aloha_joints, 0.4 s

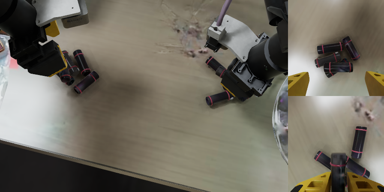R joints 22 108 78 -48 -14 -43, 352 -114 67, 10 31 -95, 92 -40 -4, 17. L joints -6 96 67 -51 26 52, 324 198 91, 13 -44 -89, -87 -47 11, 67. Camera 2 0 703, 40 5 -92, 21 -98 4
[-0.099, 1.676, 1.168, -0.881, 0.445, 0.912, 0.71, 0.377, 1.890, 1.369, -0.837, -0.245, -0.746, 0.18]

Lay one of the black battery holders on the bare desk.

[-0.099, 1.676, 1.168, -0.881, 0.445, 0.912, 0.70, 0.544, 1.833, 1.332, -0.802, -0.224, -0.650, 0.03]
